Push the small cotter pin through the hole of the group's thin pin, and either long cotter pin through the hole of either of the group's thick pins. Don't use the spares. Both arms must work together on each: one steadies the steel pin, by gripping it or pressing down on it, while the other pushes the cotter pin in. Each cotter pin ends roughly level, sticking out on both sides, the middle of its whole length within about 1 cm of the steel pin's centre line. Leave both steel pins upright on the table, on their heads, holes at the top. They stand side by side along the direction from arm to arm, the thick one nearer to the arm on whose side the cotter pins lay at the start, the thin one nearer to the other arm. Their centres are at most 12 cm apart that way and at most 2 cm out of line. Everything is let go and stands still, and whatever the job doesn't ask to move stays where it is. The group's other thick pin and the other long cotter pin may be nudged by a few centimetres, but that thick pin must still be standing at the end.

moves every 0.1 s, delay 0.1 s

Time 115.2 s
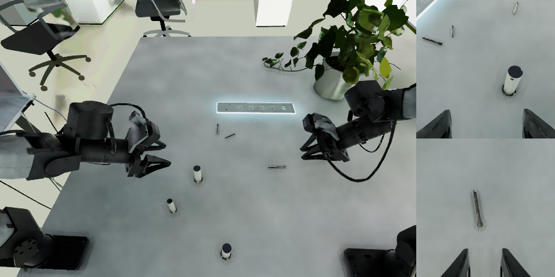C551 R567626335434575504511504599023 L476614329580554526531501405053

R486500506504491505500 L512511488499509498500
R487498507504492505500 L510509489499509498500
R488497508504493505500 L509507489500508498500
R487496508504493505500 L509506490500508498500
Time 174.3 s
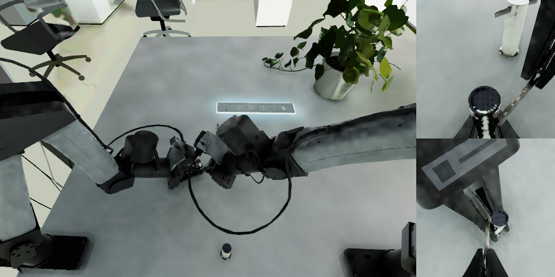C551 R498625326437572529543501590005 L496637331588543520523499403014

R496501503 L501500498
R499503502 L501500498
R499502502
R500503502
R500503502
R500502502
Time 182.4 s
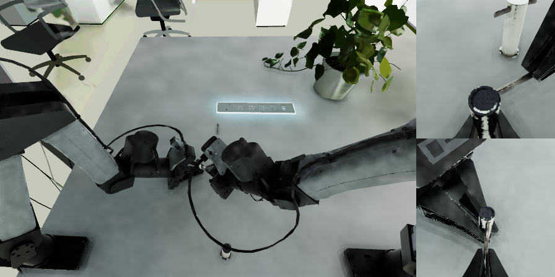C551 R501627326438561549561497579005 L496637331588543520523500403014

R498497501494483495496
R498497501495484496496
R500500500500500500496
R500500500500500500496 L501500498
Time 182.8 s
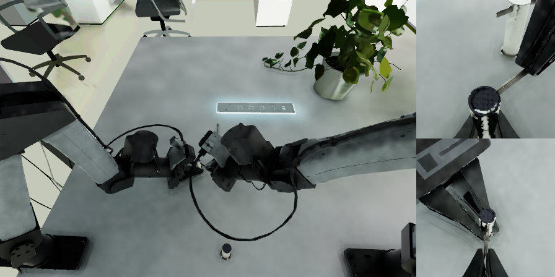C551 R500626327437567540553498585005 L496637331588543521523500403014

R502500502 L501500498
R501500502
hold
R501499503497492498496 L501500498
R502498505495485496496 L501500498
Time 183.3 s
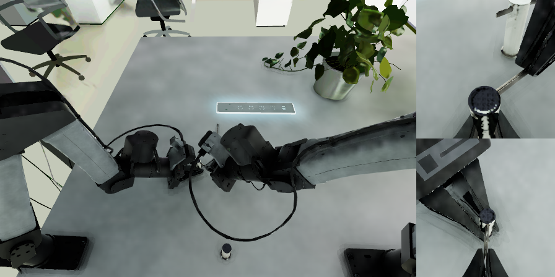C551 R500626327438568540553498585005 L496637331588543521523500403014

R499498505496484497496 L501500498
R496498505498486498496
R493499505499491499496
R492499504500493500496
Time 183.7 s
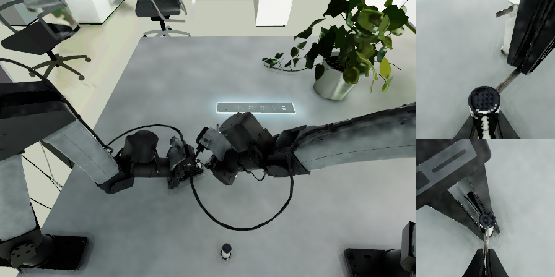C551 R499626328437572530543500590005 L496637331588543521523500403014

R493500503500495501496 L501501498
R494500502500496501496
R493499503500496501496
R494499502499497501496
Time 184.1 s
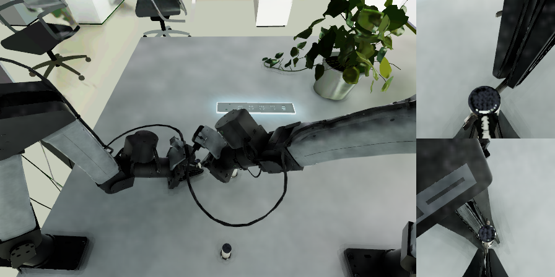C551 R497626329437572530542500591005 L496637331588543521523500403014

R496499501499497501496
R498500500499497501496
R499500499499497501496
R499500499499497501496
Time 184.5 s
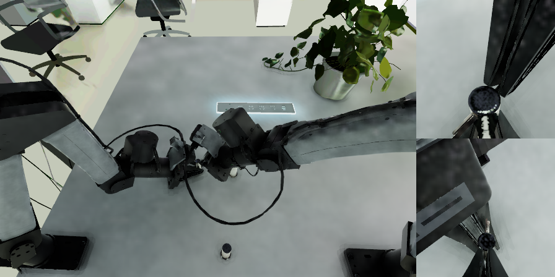C551 R496626330437572529542500591005 L496637331588543521523500403014

R499500499499497501496
R499500499500497501496
hold
hold
hold
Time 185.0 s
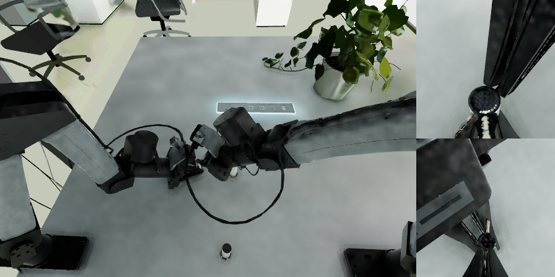C551 R496626330436572528540500592005 L496637331588543521523500403014

hold
hold
hold
hold
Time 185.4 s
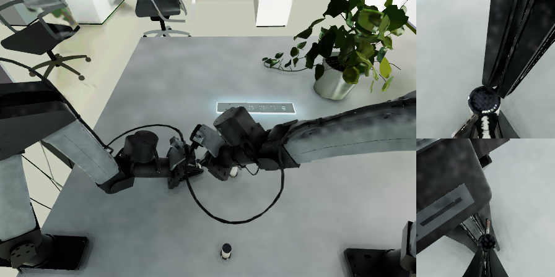C551 R496626330435571528540500592005 L496637331588543521523500403014

hold
R500500499499500500518 L501499498
R501500500499500500518 L501498498
R505496499500500499513 L501497498
R510492500 L501496498
R518484497 L501493499499501500531
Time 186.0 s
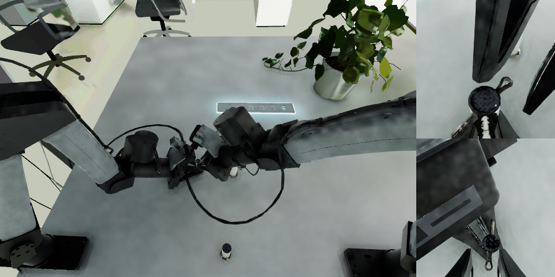C551 R496626329435572526538502592022 L496637331588543521523500403014

R524473495 L501490499500501500531
R527464493502502501500 L494482498501501498530
R527463493502502501500 L486472500503500496510
R524469494 L476466498503499496500
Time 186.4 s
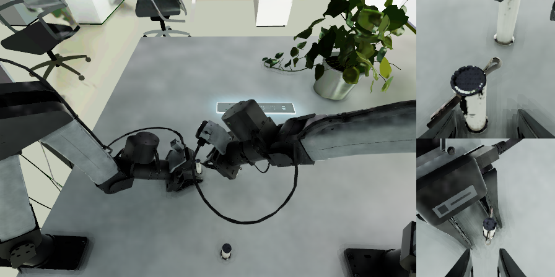C551 R502617327435571526538502592022 L493640328585549517521497402051

R521475495 L471459500504500494500
R518478496 L473454501505501492500
R518473496 L473444499506502491500
R518466497 L471436496506503492500
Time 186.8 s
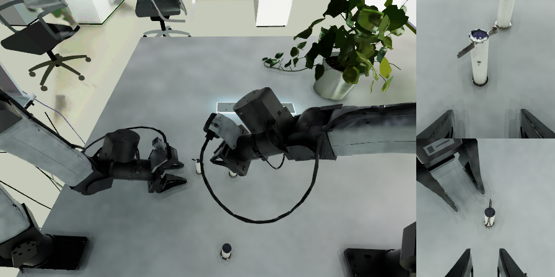C551 R507611324437573525539502592022 L480634326583552518525495403052

R516458499503502502500 L473425497507503491500
R513451501504502504500 L477419498509504489500
R508459503504502504500 L490437501510504489500
R504471504504501503500 L502452505511504489500
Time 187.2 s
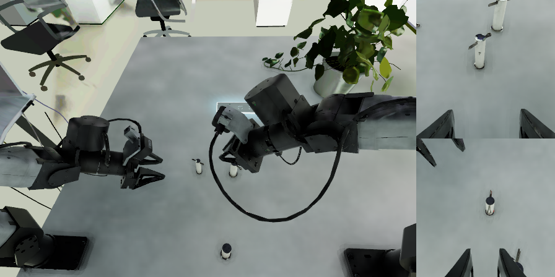C551 R511603322437574525539502592022 L470620323583552518525493403052

R503483504503501502500 L507467506508504492500
R504488504502501501500 L505473506506502493500
R504488504502502501500 L506471508507502493500
R504488504502502501500 L506471508507501492500
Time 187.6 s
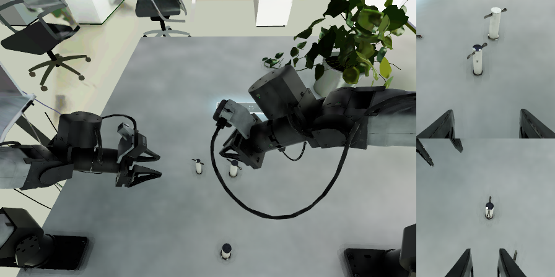C551 R511601323436573525539502592022 L470617323585550517523495403052

R502488503503502502500 L505475506506501494500
R502490503503501502500 L503485503504501496500
R502495503 L501493502
R501499503 L500498501
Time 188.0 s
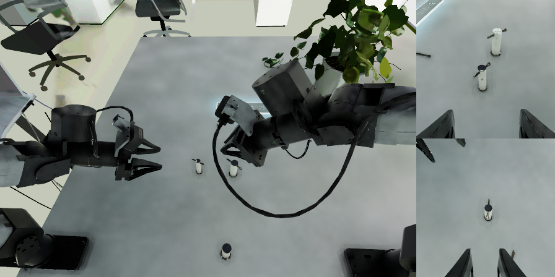C551 R512598323435571526539502592022 L471611325588544519521499402052

R501501502
hold
hold
hold
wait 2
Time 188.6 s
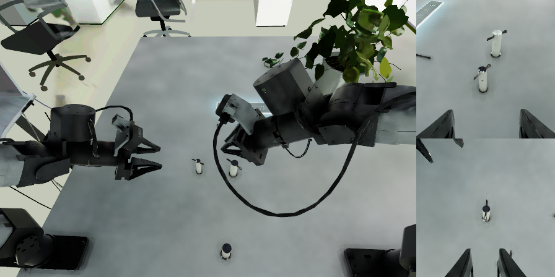C551 R512597323435571527539501592022 L471611325588544519521499402052

hold
hold
hold
hold
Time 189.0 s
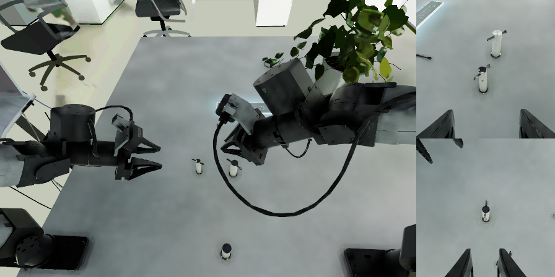C551 R512597323435571527539501592022 L471610325588544519521499402052

hold
hold
hold
hold
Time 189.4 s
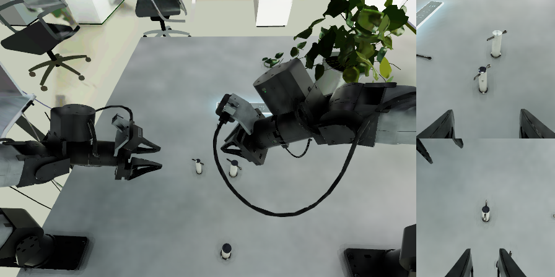C551 R512597323435571527539501592022 L471610325588544519521499402052

done
